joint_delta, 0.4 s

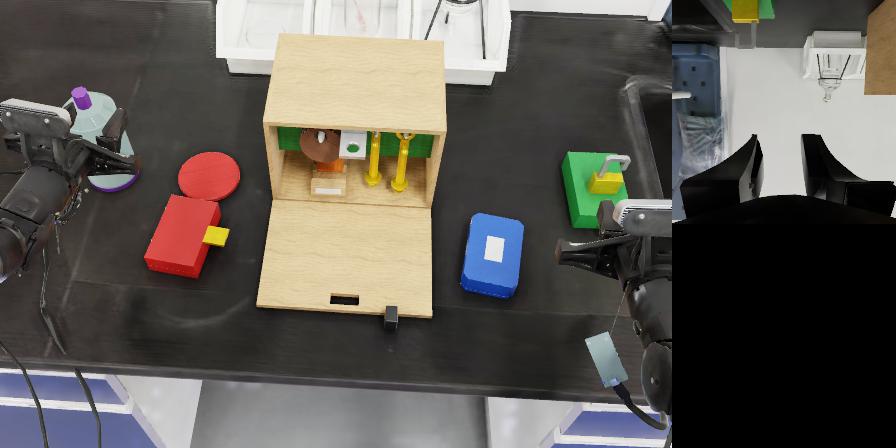R joints 0 90 -46 0 -22 0, 461 -306 223, 97 -1 -26, 1 100 -1, 26. L joints 9 120 -75 29 -35 -20, 596 336 188, 98 -13 -15, 14 99 4, 49. Camera 17 -17 816, 56 4 -82, 7 -100 0

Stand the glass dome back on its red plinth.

L532523464552528434499
